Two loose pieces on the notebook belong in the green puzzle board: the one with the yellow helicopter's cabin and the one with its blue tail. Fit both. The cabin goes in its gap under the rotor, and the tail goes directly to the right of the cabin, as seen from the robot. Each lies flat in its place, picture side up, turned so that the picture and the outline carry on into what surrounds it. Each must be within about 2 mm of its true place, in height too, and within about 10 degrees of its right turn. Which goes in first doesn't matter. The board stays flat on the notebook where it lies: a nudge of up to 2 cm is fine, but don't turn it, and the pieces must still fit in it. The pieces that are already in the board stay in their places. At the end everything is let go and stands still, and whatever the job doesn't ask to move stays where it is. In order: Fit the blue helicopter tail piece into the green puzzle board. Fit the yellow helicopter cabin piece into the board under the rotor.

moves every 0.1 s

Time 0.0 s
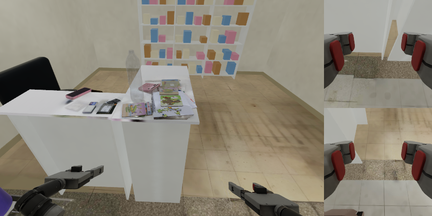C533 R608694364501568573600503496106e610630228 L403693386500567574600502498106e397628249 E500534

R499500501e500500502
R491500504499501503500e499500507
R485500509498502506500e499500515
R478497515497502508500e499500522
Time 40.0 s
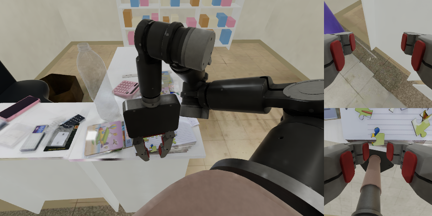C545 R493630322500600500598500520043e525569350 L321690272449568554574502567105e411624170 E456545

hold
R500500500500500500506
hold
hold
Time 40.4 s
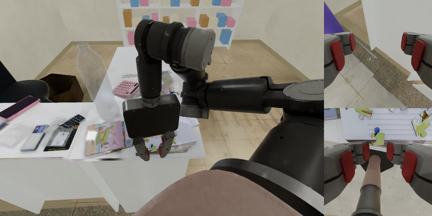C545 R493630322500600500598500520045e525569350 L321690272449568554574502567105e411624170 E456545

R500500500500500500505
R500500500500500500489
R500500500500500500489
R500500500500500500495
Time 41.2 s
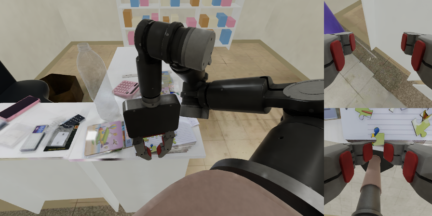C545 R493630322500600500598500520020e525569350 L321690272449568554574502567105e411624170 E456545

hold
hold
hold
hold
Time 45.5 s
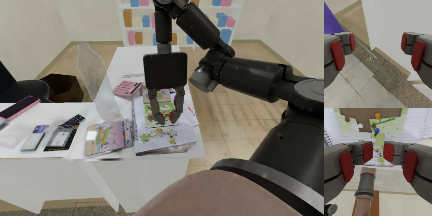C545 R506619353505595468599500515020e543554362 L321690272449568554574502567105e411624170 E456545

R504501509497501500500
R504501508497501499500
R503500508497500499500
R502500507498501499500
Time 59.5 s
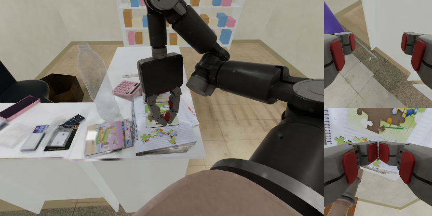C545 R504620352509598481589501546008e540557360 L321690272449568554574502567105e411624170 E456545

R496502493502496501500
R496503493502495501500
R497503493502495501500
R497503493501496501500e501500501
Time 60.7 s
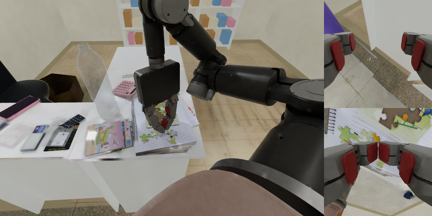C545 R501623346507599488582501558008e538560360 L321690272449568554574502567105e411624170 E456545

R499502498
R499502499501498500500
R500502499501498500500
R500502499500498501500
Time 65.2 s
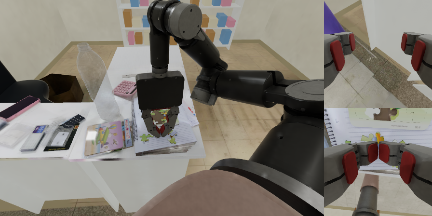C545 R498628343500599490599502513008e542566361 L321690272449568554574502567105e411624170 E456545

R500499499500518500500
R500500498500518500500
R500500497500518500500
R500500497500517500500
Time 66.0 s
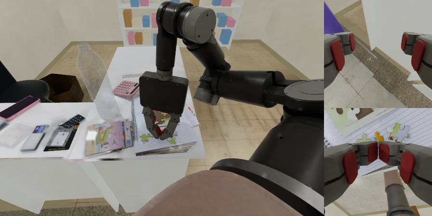C545 R498629341495599491595502468008e544567362 L321690272449568554574502567105e411624170 E456545

R501501494500504500500
R501501494
R501500494
R501499492500497500500
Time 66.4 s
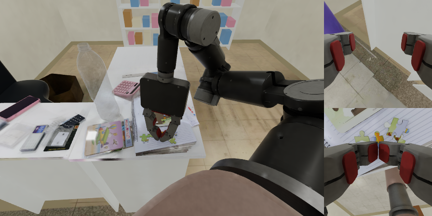C545 R499629339495599491594502466008e544567362 L321690272449568554574502567106e411624170 E456545

R501499491500495500500
R501500494
R501500495500497500500
R501500493500495500500
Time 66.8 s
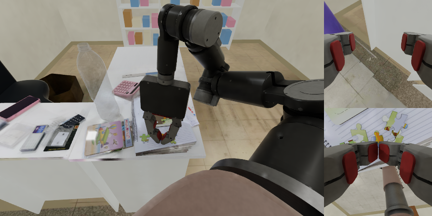C545 R499629336496599490596501471008e543567362 L321690272449568554574502567106e411624170 E456545

R501500492500494500500
R501500494500495500500e501496501
R501500494500496500500e502496502
R502501495500496500500
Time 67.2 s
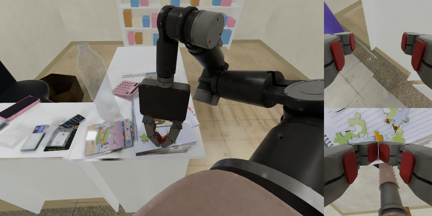C545 R500629333496599490597501478008e543566362 L321690272449568554574502567106e411624170 E456545

R501500496500496500500
R501500496500496500500
R501500495500497500500
R500500496500497500500
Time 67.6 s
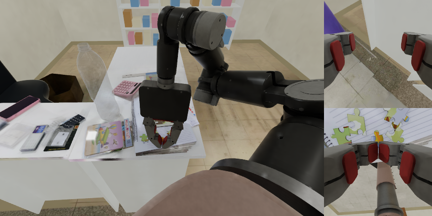C545 R500629331497599490599501483008e542566361 L321690272449568554574502567106e411624170 E456545

R500500497
R501500497500498500500
R501500497
R500500497
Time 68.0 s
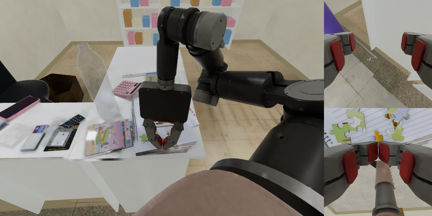C545 R500629330497599490599502485008e542566361 L321690272449568554574502567106e411624170 E456545

R500499498500499500500
R501499498e503494502
R501500497500498500500e503494503
hold
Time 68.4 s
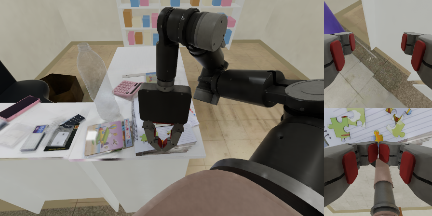C545 R500629328497599490599502488008e542565362 L321690272449568554574502567106e411624170 E456545

R500500498
R500500497500499500500
R501500497
R501500498500499500500
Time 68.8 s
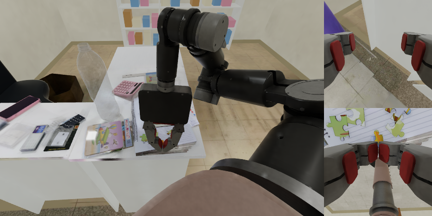C545 R501629328497599490599502489008e542565362 L321690272449568554574502567106e411624170 E456545

R501500498
hold
hold
hold
R500500500
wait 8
R501500499500494500500
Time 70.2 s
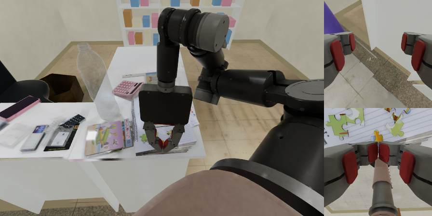C545 R501629328498599490600502491008e542565361 L321690272449568554574502567106e411624170 E456545

R501500499500488500500
R501500498500486500500
R501499498500486500500
R501499499500492500500
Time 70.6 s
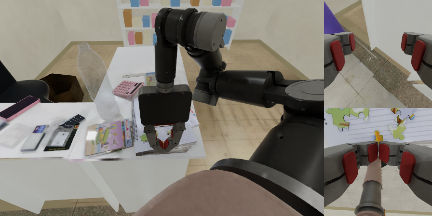C545 R502629327500600490600501509008e540565361 L321690272449568554574502567106e411624170 E456545

hold
hold
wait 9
R500498500
R500496501
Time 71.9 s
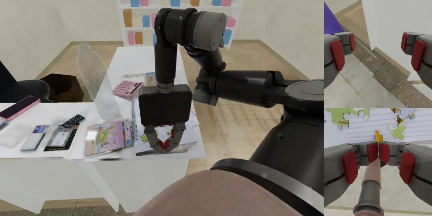C545 R502629327500599490599501510008e540565360 L321690272449568554574502567106e411624170 E456545

R500494500
R500492500
R500495500
hold
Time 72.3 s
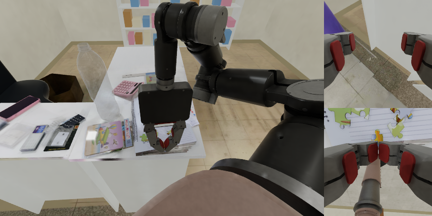C545 R502627327500599489599501511008e540563361 L321690272449568554574502567106e411624170 E456545

hold
hold
R500500499501499500540
R500500498502498500540
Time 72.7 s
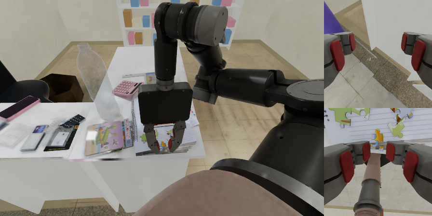C545 R502627326500600490599501511042e539563360 L321690272449568554574502567106e411624170 E456545

R499500498503498500519
R499500498503498500500
R500500497502498500500
R500501498502498500500
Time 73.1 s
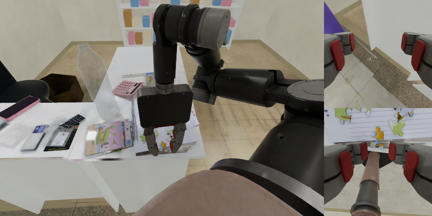C545 R502627325501600493599500514052e537562359 L321690272449568554574502567106e411624170 E456545

R500501498502498500500
R500500498503498501500
R499500498503497501500
R499500497503497500500
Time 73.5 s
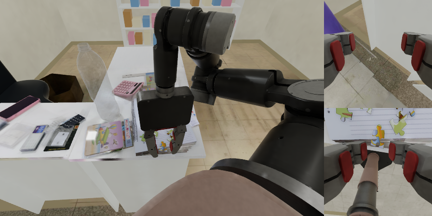C545 R502627324501600497598500517050e535562358 L321690272449568554574502567106e411624170 E456545

R500500497502498500500
R500501498502498500500
hold
R500502500
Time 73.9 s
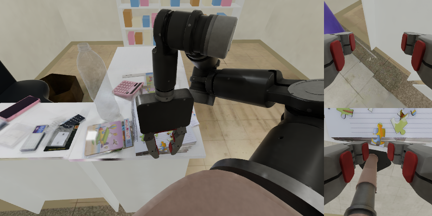C545 R502627324501600499598500519050e533561357 L321690272449568554574502567106e411624170 E456545

R500502500500500500507e497509497
R500502500e496510496
R499503498
R500502499
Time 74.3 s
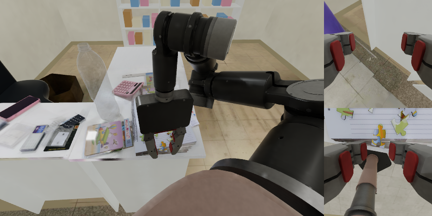C545 R502628324500600500598500519051e532564356 L321690272449568554574502567106e411624170 E456545

R500502500
R500502500
R500502500
R500503501
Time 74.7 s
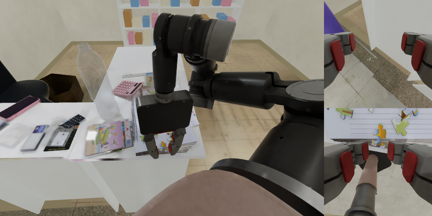C545 R502629324500600500598500519050e532565356 L321690272449568554574502567106e411624170 E456545

R500502501500500500505
R500502500e497507497
R500502500e497508496
R499502499500499500506
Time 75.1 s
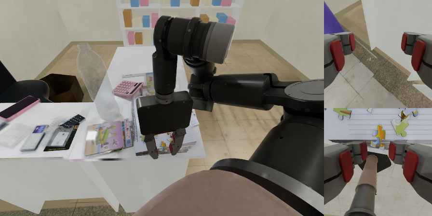C545 R502630324501600500598499519053e532567356 L321690272449568554574502567106e411624170 E456545

R500502500
R500502500
hold
hold
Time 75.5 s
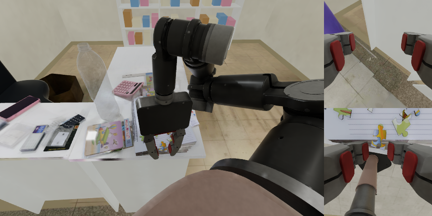C545 R502630324501600500598500519050e532567355 L321690272449568554574502567106e411624170 E456545

R500500500500500501505
hold
hold
R500500500500500500507
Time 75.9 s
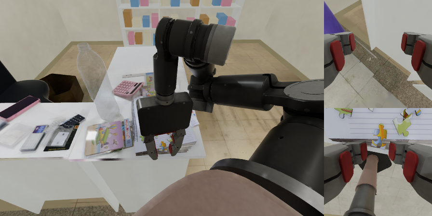C545 R502630324500600500598500520051e532568355 L321690272449568554574502567106e411624170 E456545

hold
hold
hold
hold
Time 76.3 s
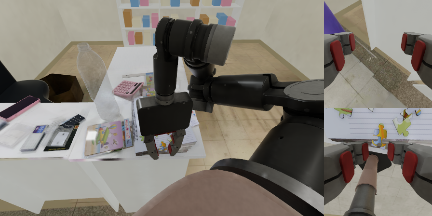C545 R502630324500600500598500520051e532568355 L321690272449568554574502567106e411624170 E456545

hold
hold
hold
R500500500500500500506
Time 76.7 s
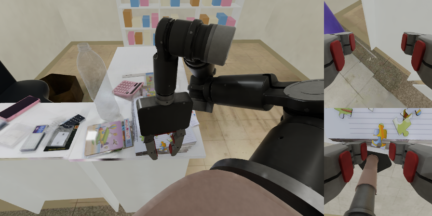C545 R502630324500600500598500520051e532568355 L321690272449568554574502567106e411624170 E456545

hold
hold
R500500500500500500505
hold
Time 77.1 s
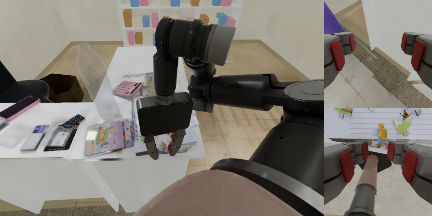C545 R502630324500600500598500520050e532568355 L321690272449568554574502567106e411624170 E456545

hold
hold
hold
R500500500500500500506
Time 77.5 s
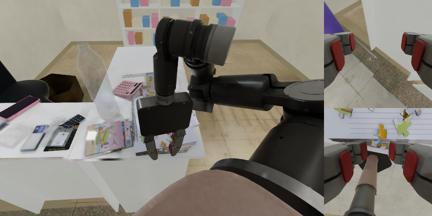C545 R502630324500600500598500520052e532568355 L321690272449568554574502567106e411624170 E456545

hold
hold
R500500500500500500505
hold
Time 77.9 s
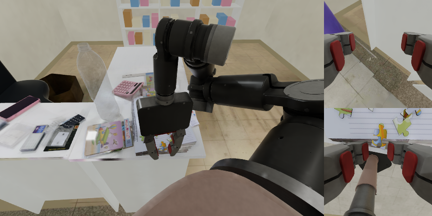C545 R502630324500600500598500520049e532568355 L321690272449568554574502567106e411624170 E456545

hold
hold
hold
R500500500500500500506
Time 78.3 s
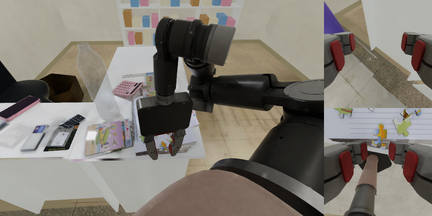C545 R502630324500600500598500520052e532568355 L321690272449568554574502567106e411624170 E456545

hold
hold
R500500500500500500506
hold
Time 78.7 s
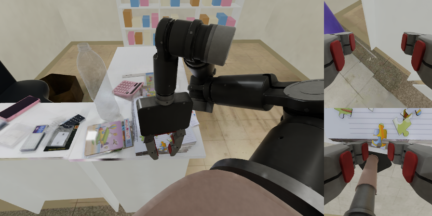C545 R502630324500600500598500520050e532568355 L321690272449568554574502567106e411624170 E456545

hold
hold
hold
R500500500500500500505
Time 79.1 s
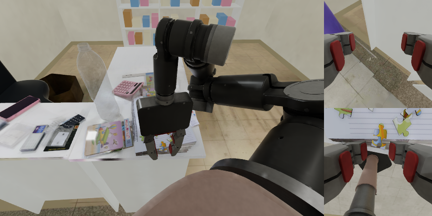C545 R502630324500600500598500520052e532568355 L321690272449568554574502567106e411624170 E456545

hold
hold
R500500500500500500506
hold
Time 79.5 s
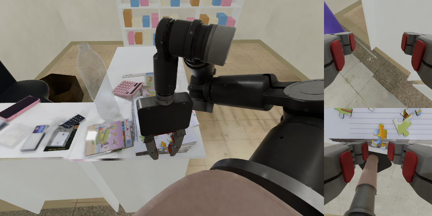C545 R502630324500600500598500520049e532568355 L321690272449568554574502567106e411624170 E456545

hold
hold
hold
R500499500500500500505
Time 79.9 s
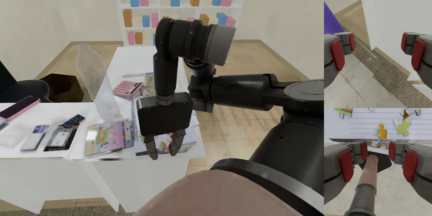C545 R502630324500600500598500520053e532568355 L321690272449568554574502567106e411624170 E456545

hold
hold
R500500500500500500507
hold
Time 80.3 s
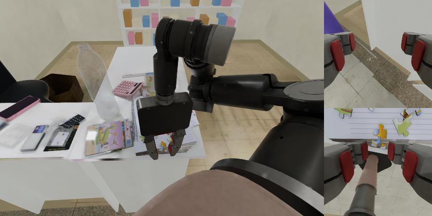C545 R502630324500600500598500520050e532568355 L321690272449568554574502567106e411624170 E456545

hold
hold
R500500500500500500489
R500500500500500500489
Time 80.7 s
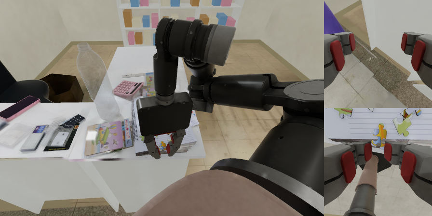C545 R502630324500600500598500520036e532568355 L321690272449568554574502567106e411624170 E456545

R500500500500500500496
R500500500500500500489
R500500500500500500505
hold
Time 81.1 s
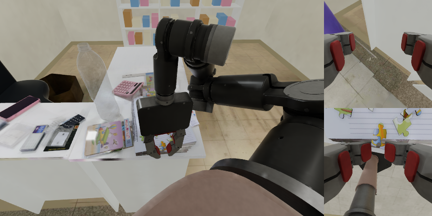C545 R502630324500600500598500520023e532568355 L321690272449568554574502567106e411624170 E456545

hold
hold
hold
hold
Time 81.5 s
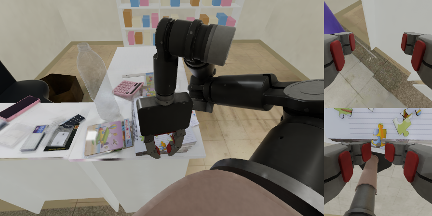C545 R502630324500600500598500520024e532568355 L321690272449568554574502567106e411624170 E456545

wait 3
R500497499
R500495499
R500492499
R500489498
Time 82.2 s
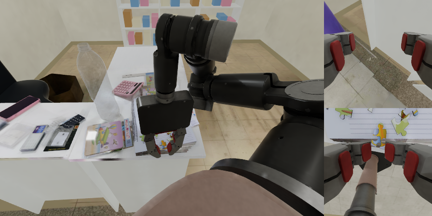C545 R502628324500600500598500519024e532566356 L321690272449568554574502567106e411624170 E456545

R498489503498507500500
R497490508497515500500
R497492511497516500500
R497494513496515500500
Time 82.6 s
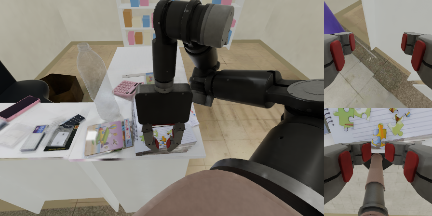C545 R501624327500600495600501501024e534563357 L321690272449568554574502567106e411624169 E456545

R497496510497511500500
R497497510498510501500
R497496512498511501500
R497496513497512501500
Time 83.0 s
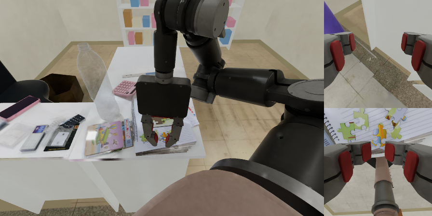C545 R500623331498600491599501485024e538562360 L321690272449568554574502567106e411624169 E456545

R497497508498507501500
R498498509499507500500
R497498512498509501500
R496497513498510501500
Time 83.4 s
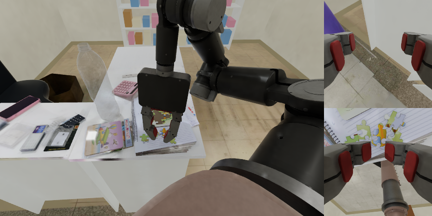C545 R498622336495599489596502473024e541562361 L321690272449568554574502567106e411624170 E456545

R497497511498508501500
R497498511498508501500
R497498513498509501500
R497497514498509501500
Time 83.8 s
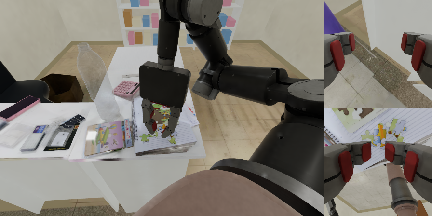C545 R497621341492599487592502460024e545562363 L321690272449568554574502567106e411624169 E456545

R496497513498509501500
R496498512498509501500
R497498513499509501500
R497498514499510502500
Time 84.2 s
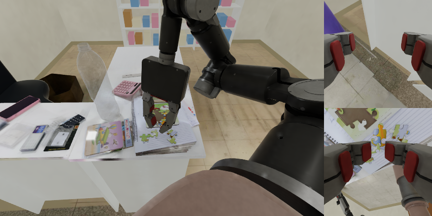C545 R496620346488598486586503448024e547562364 L321690272449568554574502567106e411624169 E456545

R497499513498509502500
R497499513498509501500
R497498513498510501500
R497498514499510502500
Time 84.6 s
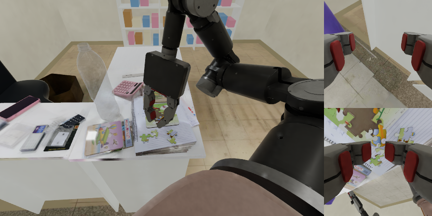C545 R494619352484598486577503436024e551562365 L321690272449568554574502567106e411624169 E456545

R498499512499508502500
R498499511498509502500
R497499513498511502500
R497500514499511502500
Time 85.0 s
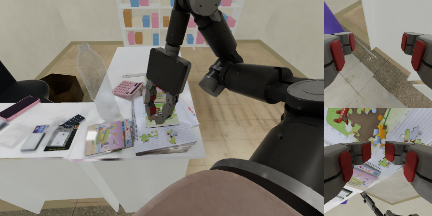C545 R493618357479597486567504426024e554563366 L321690272449568554574502567106e411624169 E456545

R499500509499507501500
R499500508499507501500
R498500510499510502500
R499500510499510502500
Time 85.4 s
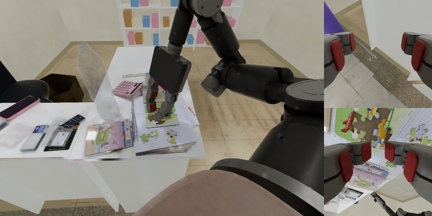C545 R492618361475596488556504418024e557564366 L321690272449568554574502567106e411624169 E456545

R500500508499507502500
R500500507499508502500
R500501507499511502500
R500501507500510502500
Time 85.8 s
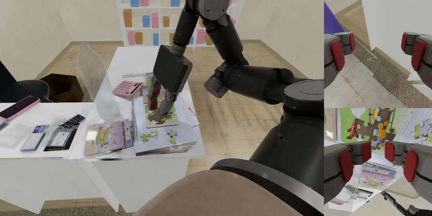C545 R492618364471595490544505410024e560566367 L321690272449568554574502567106e411624169 E456545

R500501505500507502500
R501502504499510503500e513506501
R502503504499513503500
R503503503500510502500
